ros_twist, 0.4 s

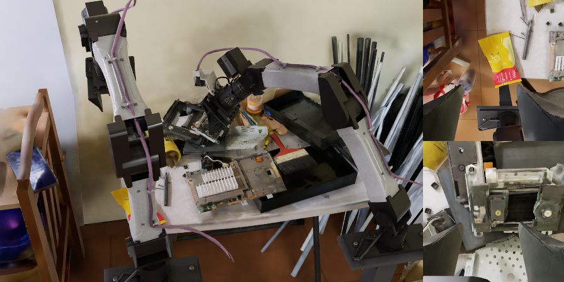R 431 70 101, 31 58 -75, 85 -52 -6, 62. L 280 337 314, 48 1 -88, -1 -100 -2, 58. Camera -663 266 967, 76 -13 -64, -17 -99 0

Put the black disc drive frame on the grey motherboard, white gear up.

right_twist: {linear: {x: 0.012, y: 0.026, z: -0.049}, angular: {x: 0.01, y: 0.00, z: 0.00}}
right_gripper: {position: 0.062}
left_twist: {linear: {x: 0.000, y: 0.000, z: 0.000}, angular: {x: 0.00, y: 0.00, z: 0.00}}
left_gripper: {position: 0.057}
